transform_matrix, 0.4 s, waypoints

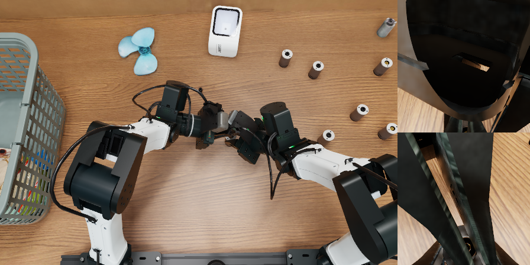R 320 -35 44, 36 64 -68, 87 -49 1, 30. L 324 -33 74, -6 -94 -35, -100 5 1, 3. Camera 33 29 902, 33 3 -94, -1 -100 -4
right matrix: 0.331 0.871 0.363 0.320 0.595 -0.491 0.636 -0.035 0.732 0.006 -0.681 0.044; gripper: 0.030
left matrix: -0.009 -0.998 -0.055 0.324 -0.349 0.055 -0.936 -0.033 0.937 0.011 -0.349 0.074; gripper: 0.003

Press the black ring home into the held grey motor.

right matrix: 0.337 0.869 0.362 0.321 0.595 -0.494 0.633 -0.035 0.729 0.002 -0.684 0.044; gripper: 0.018
left matrix: 0.014 -0.998 -0.055 0.321 -0.368 0.046 -0.929 -0.029 0.930 0.033 -0.366 0.058; gripper: 0.002
